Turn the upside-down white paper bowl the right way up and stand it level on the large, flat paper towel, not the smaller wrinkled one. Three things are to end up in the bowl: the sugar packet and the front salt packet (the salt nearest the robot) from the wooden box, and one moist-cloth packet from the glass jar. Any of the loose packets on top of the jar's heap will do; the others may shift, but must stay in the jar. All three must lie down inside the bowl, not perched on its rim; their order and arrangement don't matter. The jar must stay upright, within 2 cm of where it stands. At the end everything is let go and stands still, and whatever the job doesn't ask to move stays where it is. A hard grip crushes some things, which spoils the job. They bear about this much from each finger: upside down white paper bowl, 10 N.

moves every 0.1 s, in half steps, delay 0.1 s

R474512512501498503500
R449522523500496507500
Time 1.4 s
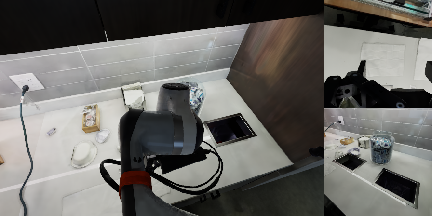C552 R502648289493594466408481466088e514565195

R425534536501494510500
R435530531499494509500
R431532533499494509500
R426530537498494511500
R416530543500494512500
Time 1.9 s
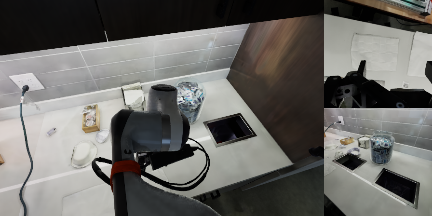C552 R491654294490594466410477462088e514563201

R433522537501496510500
R430522542501494510500
R426522546500494512500
R415524549499492513500
R430518542498494511500
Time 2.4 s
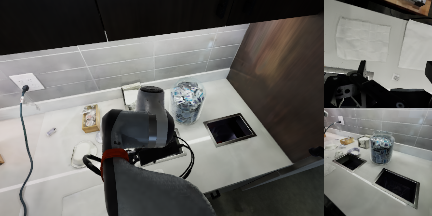C552 R479660299486593466413472459088e512562209

R429520544498494511500
R425522548500492512500
R415526552501492514500
R430520542500492512500
R428522546500492512500
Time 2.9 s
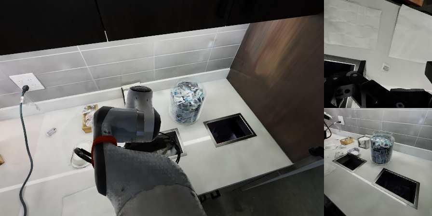C552 R467665304483592465416467456088e508562219

R425524548500492512500
R413526553501492514500
R429520544500494512500
R427524545500492512500
R423526547500492512500
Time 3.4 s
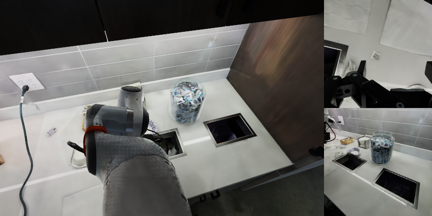C552 R455671310479591464420463453088e504563229

R411528551501492514500
R427522545500494512500
R424524545500492512500
R422526549500492512500
R412528554501492514500
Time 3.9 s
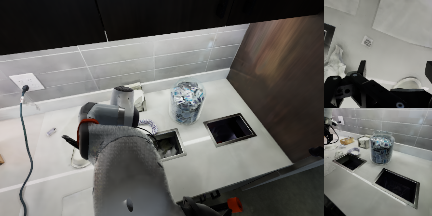C552 R443676316476590463424459450088e499565238

R427522545500494512500
R424526545500492512500
R420528548500492512500
R410530553501492514500
R424522545502494513500
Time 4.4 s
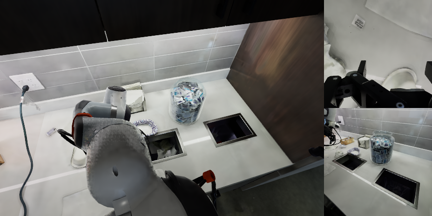C552 R431681321472588462428455447088e493569248

R423526547502494513500
R417528548502492513500
R408530552501492514500
R424522545500494512500
R420526548500494512500
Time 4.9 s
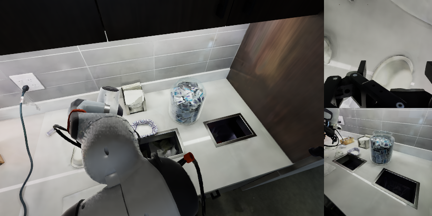C552 R419687327469587461433451444088e488575256

R416528550501492514500
R411528551501492514500
R423524547502494513500
R429524544500494512500
R436520541500494512500
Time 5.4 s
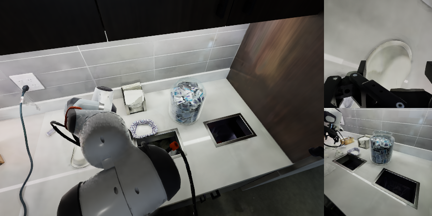C552 R408692333466585460437448442088e483582265

R441514537501496510500
R445510533501496510500
R453508528501496510500
R458504524499496509500
R463504522500496507500
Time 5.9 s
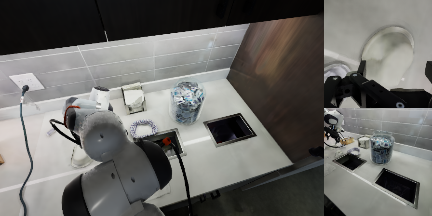C552 R401695336465584460440446440088e480588269

R465502519500496507500
R466502517500496507500
R466500517500496507500
R473498514499498506500
R477496512499498506500
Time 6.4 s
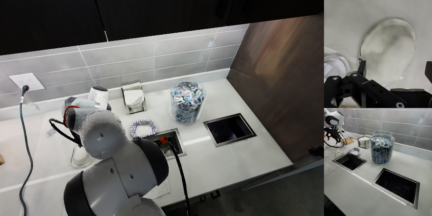C552 R398697338464584460442446439088e478590271

R480496509499498506500
R484494507
R484492507
R485492505
R488494504
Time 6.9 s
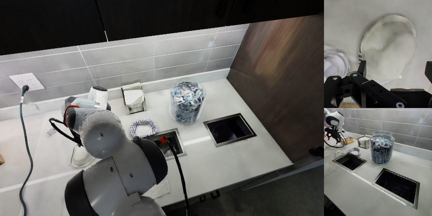C552 R396697339463584460443445439088e478591272

R492496502
hold
hold
hold
hold
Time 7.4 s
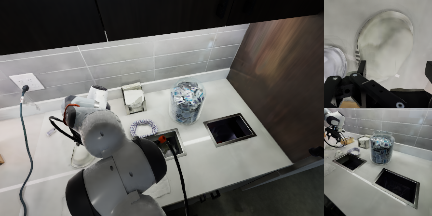C552 R395696340462583459444444439088e478592273

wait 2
R501488482490494505500
R501474463479486511500
R500464453470480515500
R500460453467478520500
R499460455466478522500
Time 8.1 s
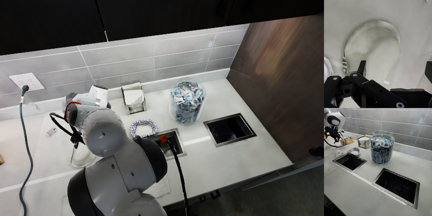C552 R395691332462575445453434442088e478594275

R497462454466478522500
R497462454464478521500
R496462453464476521500
R493462454464476521500
R492462455464476521500
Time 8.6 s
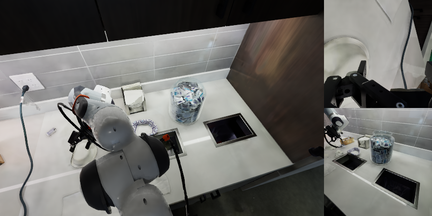C552 R396683321464555424471416454088e479601280

R493462456464478521500
R493460456464478521500
R495460457464478521500
R495460457464478521500
R495472474475484515500
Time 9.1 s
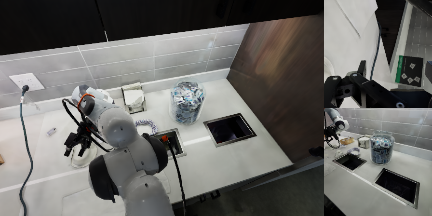C552 R395676310471531409488405471088e479610285

R496486491485492510500
R496494502495498504500
R498494508
R500492507
R499492506
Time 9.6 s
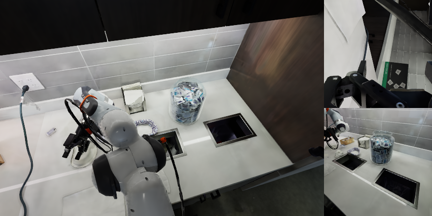C552 R395674309474524407493403477088e478615287

R500496504
hold
hold
hold
hold
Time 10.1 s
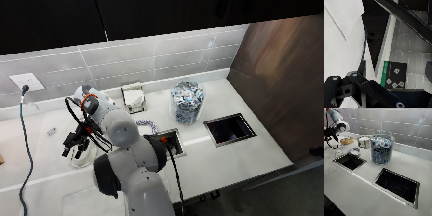C552 R394674309473524407494403477088e478615287

hold
hold
hold
hold
hold
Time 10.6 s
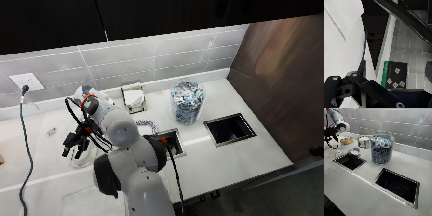C552 R394674309473524407493403477088e478615287

hold
R504506505516498496500
R507510511532496493500
R509512517547494491500
R510510518557492490500
R514510515562490490500
